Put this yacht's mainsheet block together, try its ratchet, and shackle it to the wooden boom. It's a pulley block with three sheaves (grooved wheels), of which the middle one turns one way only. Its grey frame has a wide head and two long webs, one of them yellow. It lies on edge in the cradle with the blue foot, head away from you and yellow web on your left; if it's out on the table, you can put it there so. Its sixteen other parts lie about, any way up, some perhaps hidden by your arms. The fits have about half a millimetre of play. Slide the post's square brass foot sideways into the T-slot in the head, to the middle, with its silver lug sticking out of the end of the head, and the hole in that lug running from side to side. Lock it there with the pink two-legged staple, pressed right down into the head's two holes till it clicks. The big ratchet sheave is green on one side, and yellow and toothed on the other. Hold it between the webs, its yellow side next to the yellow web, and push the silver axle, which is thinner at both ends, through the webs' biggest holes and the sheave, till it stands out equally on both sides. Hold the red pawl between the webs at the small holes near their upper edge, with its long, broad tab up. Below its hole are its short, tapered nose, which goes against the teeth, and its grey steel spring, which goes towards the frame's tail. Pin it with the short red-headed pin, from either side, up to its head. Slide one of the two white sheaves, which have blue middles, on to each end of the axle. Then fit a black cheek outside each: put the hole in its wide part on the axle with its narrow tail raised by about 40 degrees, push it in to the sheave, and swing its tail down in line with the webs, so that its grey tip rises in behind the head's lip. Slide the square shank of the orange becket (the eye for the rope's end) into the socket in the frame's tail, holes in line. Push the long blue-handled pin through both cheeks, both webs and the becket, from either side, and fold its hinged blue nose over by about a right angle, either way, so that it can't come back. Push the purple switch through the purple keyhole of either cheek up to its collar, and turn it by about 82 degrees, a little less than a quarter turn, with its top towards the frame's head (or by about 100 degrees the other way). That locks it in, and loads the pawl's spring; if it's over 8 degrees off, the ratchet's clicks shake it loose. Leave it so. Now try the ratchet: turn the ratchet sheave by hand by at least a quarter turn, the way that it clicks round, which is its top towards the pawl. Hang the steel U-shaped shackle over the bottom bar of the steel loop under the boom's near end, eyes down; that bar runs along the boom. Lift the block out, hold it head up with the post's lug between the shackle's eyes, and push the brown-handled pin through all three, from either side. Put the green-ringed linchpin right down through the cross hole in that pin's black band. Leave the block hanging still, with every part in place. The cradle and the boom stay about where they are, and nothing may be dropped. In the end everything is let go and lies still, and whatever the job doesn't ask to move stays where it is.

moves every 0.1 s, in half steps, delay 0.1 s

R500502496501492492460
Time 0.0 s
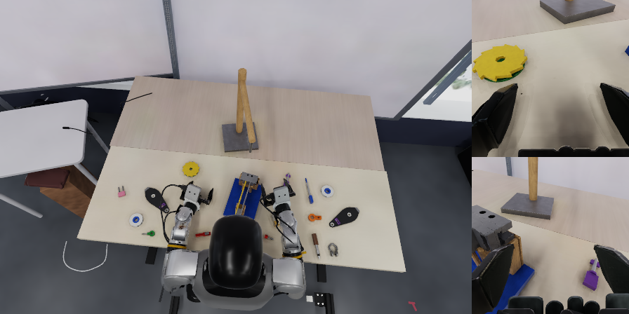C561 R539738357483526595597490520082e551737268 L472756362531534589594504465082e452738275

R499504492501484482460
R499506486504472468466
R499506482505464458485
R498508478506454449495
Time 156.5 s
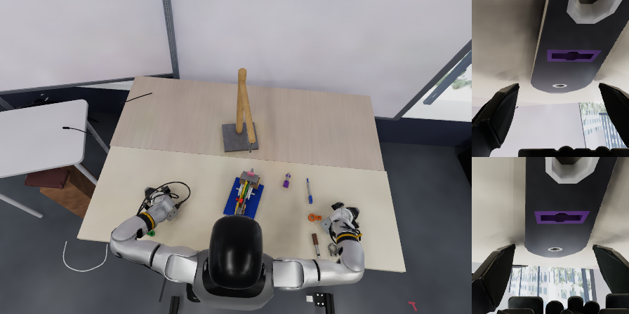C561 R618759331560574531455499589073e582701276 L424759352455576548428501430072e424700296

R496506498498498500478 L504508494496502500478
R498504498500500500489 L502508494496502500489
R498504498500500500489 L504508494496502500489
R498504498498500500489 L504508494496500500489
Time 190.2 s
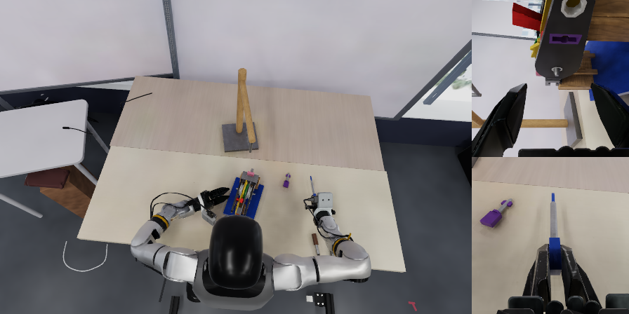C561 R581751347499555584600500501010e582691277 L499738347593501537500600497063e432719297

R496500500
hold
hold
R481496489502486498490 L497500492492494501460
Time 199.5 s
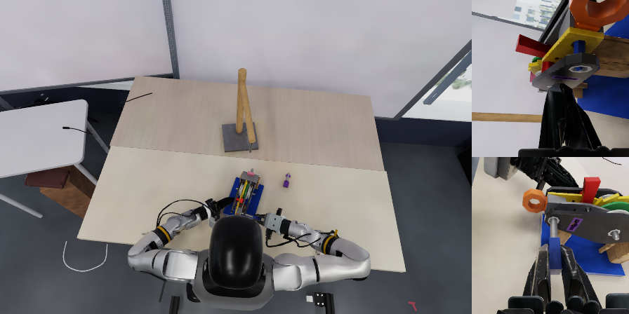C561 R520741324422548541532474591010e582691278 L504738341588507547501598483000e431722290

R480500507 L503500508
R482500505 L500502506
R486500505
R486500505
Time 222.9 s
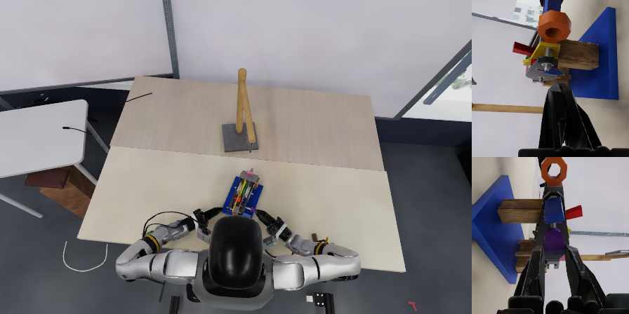C561 R522739330427499569500400500019e581703280 L493741332588507547501599483000e425715282

R492500503
R492500503
R492500503
R490500505
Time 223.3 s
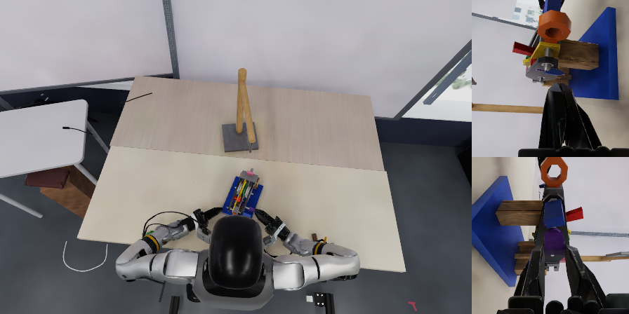C561 R521739331428499569500400499019e581704280 L493741332588507547501599483000e425715282

R492500503
hold
hold
hold
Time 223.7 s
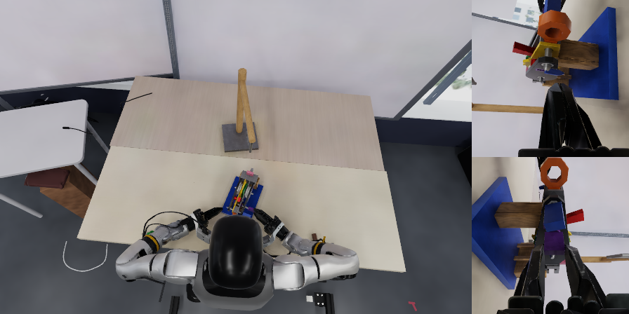C561 R520739331428500569500400499019e580704281 L493741332588507547501599483000e425715282

R494500502
R490500505498500498490
R488498505
R490498505
R492500503
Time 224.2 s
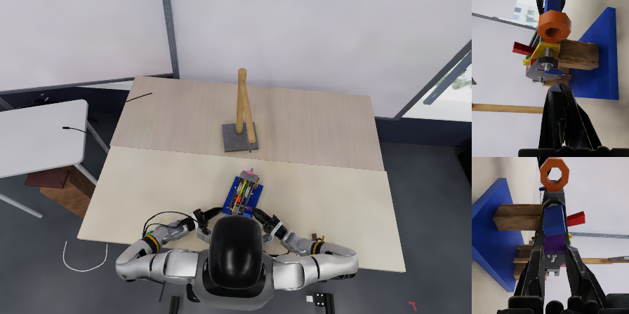C561 R519739332428501569499400500019e580705281 L493741332588507547501599483000e425715282

R492500503
R494500502
hold
hold
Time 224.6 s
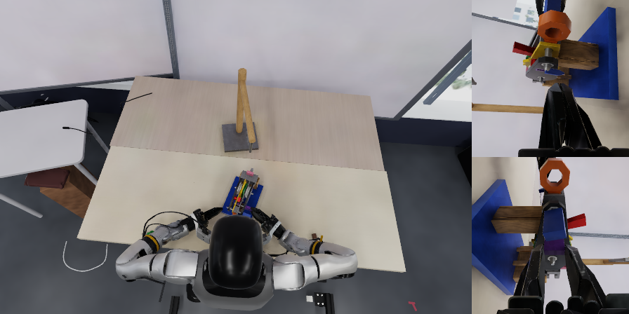C561 R518739332428501569499400500019e580705282 L493741332588507547501599483000e425715282

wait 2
R500500500498500502490
R502500500494500504490
R502500500484500507490
R502500500479500510490
R502500500471500512490
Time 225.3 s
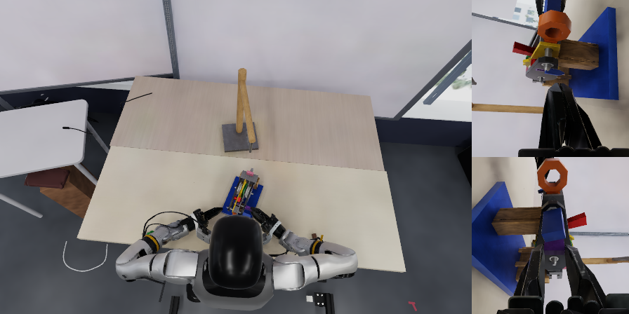C561 R518739332428502569502400506019e580705282 L493741332588507547501599483000e425715282

R502502500465500515490
R500502500459500517490
R500502500455500519490
R502502500455500519490
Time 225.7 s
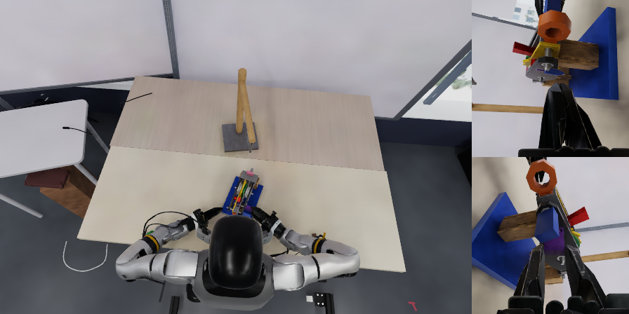C561 R518740332427510567510404526019e581702282 L493741332588507547501599483000e425715282

R500502500455500519490
R500502500455500517490
R502502500455500517490
R500502500455500517490
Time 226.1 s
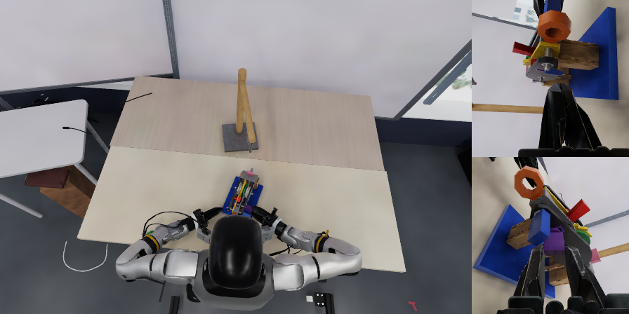C561 R518740332425520563520416550019e581700282 L493741332588507547501599483000e425715282

R500502500455502519490
R502502500457502519490
R502502502457502519490
R502502502457500519490
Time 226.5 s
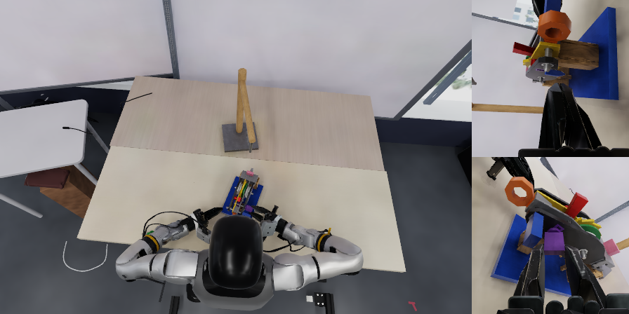C561 R517740331423527558529434570019e581698283 L493741332588507547501599483000e425715282

R502500502455500517490
R502502502455500517490
R502502502455502517490
R502502502457502519490
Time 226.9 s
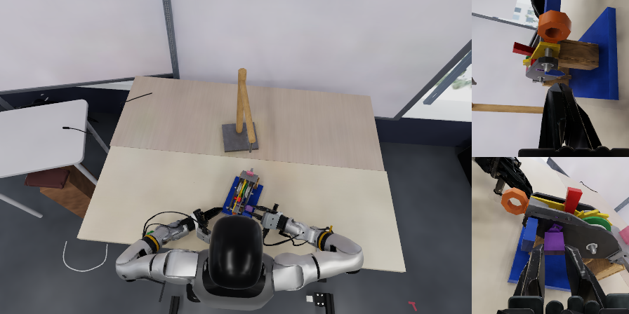C561 R517740331419533549534458584019e581697283 L493741332588507547501599483000e425715282

R502502502455502517490
R502502502465502515490
R502502502475502510490
R502502502488500505490
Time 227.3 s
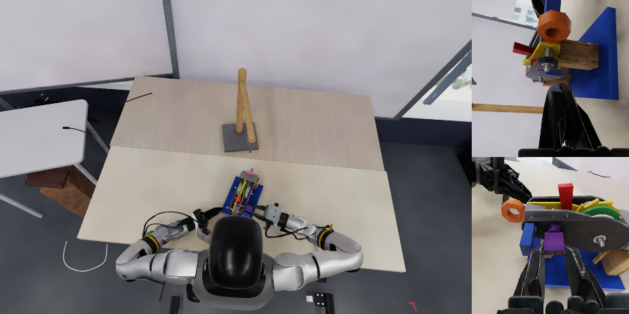C561 R517740331416536541537482591019e581697284 L493741332588507547501599483000e425715282

hold
R502502502
R502502502
R502502502
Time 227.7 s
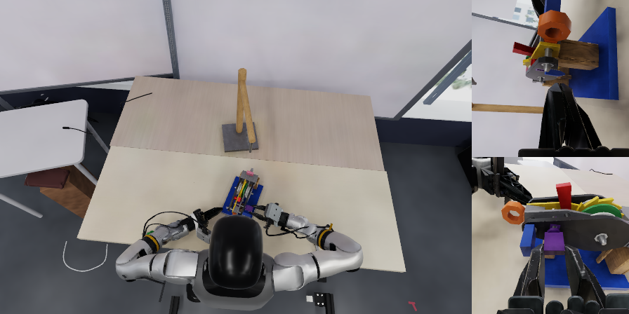C561 R517740331416535540538486592019e581697284 L493741332588507547501599483000e425715282

hold
hold
hold
hold
R502502502500502500514 L496486502502502504522
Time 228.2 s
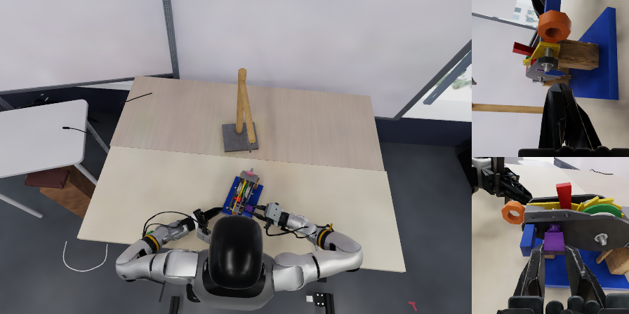C561 R517740331415535540537486592019e581697284 L493741332588507547501599483000e425715283

R502502502500502500505 L492472507503504508522
L483438513505508518515
L479410518506510526500
L482390525511516541500
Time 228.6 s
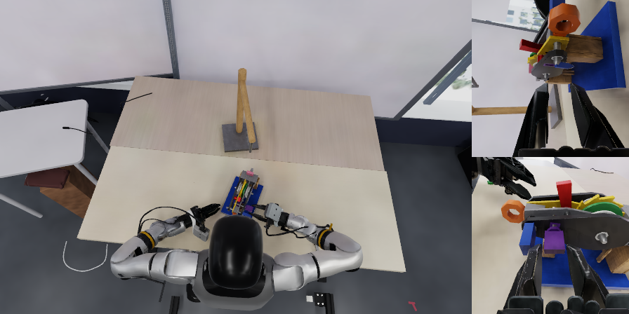C561 R517741331416536540537486592024e581697284 L490736334588515544491598484021e423708284

L490384531514522551500
R508496495 L504412534514524557500
R516492493 L512442531512522557500
R529486486 L516476531510518559500
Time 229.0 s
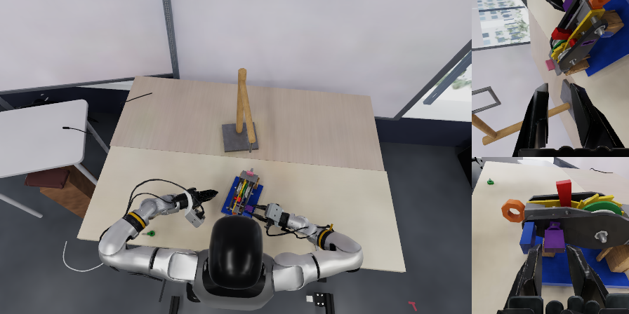C561 R518741330416536540538486592024e581696284 L489719339585541534457590499021e422692291

R535484481 L514496533509518564500
R547486479494502498500 L521510535509518570500
R553492478492504495500 L523514538511518573500
R570504475483510489500 L531520538513518575500
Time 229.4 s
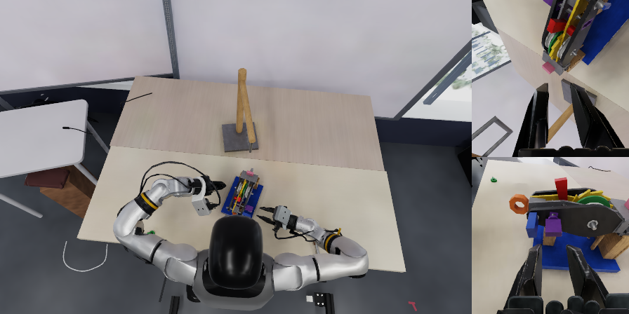C561 R526739327417538540538487591024e582692279 L495716344568568528427567516021e429694306

R582512468477514486500 L535524540513518575500
R606518462470520480500 L553532542515518575500
R621522455466522476500 L567540543517516575500
R631524452464524475500 L563544538514512561500
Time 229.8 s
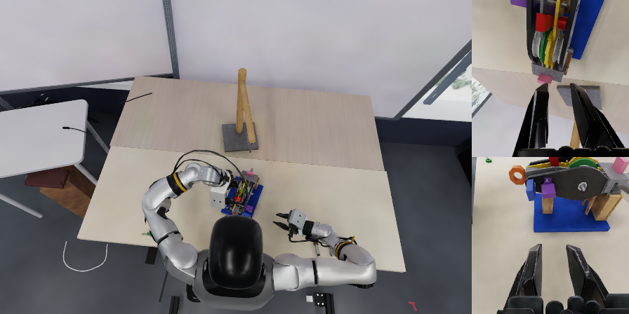C561 R542741321425553540545495589024e581683273 L507721348537589526410528534021e448691322

R635524452462524473500 L547542535513504545500e603464517
R639526452462526473500 L520532527510498525500e554470504
R643528450460528471500 L505526518509498511500
R645528447462528471500 L499514512504496504500
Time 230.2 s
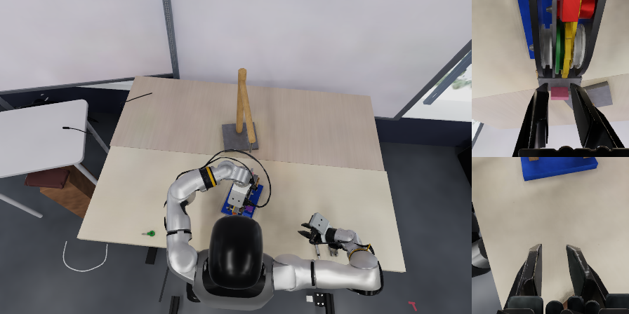C561 R564745312440572535556506583024e580678269 L515729351516594529409503541021e465686327

R648524445462528469500 L505498508
R639522450464526471500 L507490508
R625520453466524472500 L505488508e504476498
R598512463474520478500 L505488508e504474498
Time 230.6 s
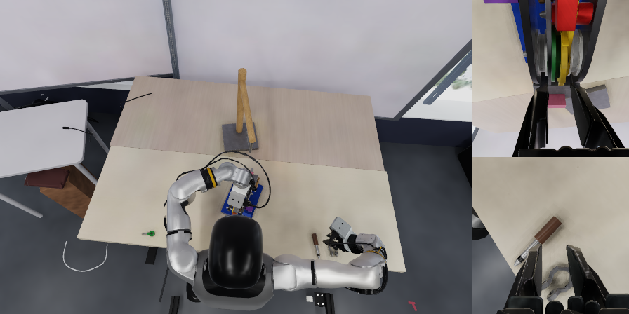C561 R587750304457587525568513572024e580679270 L514731351514594530408501540021e465687327

R576506470483516483500 L504488506
R545500483491510489500 L504494504
R527498488495506492500 L502494504
R515498491496504494500 L502494504
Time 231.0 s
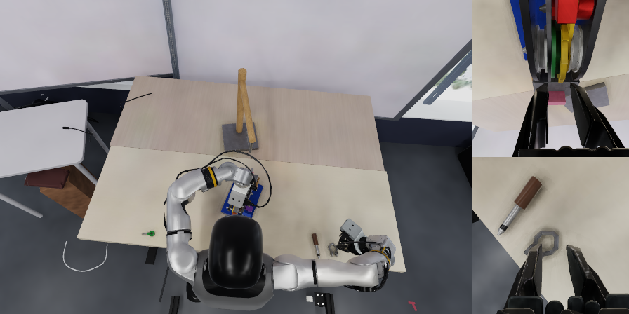C561 R596751301465592519573514567024e581682271 L515730352514594531408501540021e466685327

R515498491498504496500 L502496502
R515498491498504496500
R514496493
R508498495
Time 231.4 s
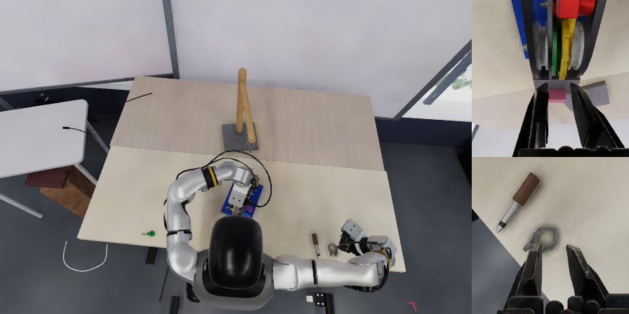C561 R597751300466592519574514566024e581682271 L515730352515594531408501540021e466684327

R506498496
R504500498
R504500498
hold
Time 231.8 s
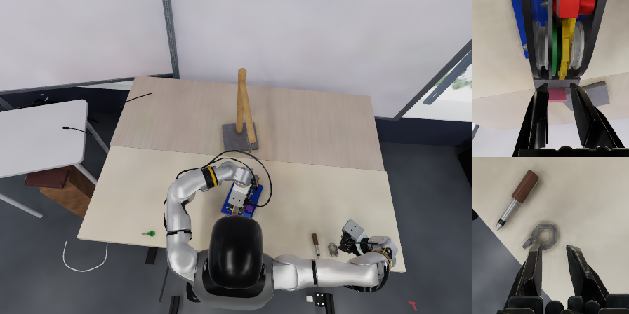C561 R598751300466592519574514566024e581682271 L515730352515594531408501540021e466684327

hold
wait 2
R494522502 L500510500
R488544505 L500520498
R490546507 L498522496
